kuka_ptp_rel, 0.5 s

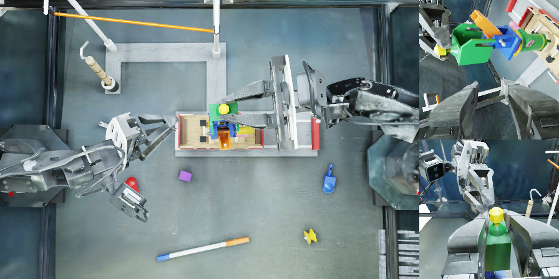R joints -26 -11 38 -52 -40 44, 92 -10 314, -10 100 -1, 100 10 1, 16. L joints -3 -26 39 57 28 13, 72 82 278, 35 -82 -45, -34 34 -88, 25. Camera -3 4 857, 8 2 -100, 1 -100 -2

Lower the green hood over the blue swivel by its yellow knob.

R: PTP_REL {A1 -0.14, A2 1.24, A3 1.25, A4 2.05, A5 -1.71, A6 -2.79}
R: GRIP(0.0)
L: GRIP(25.4)
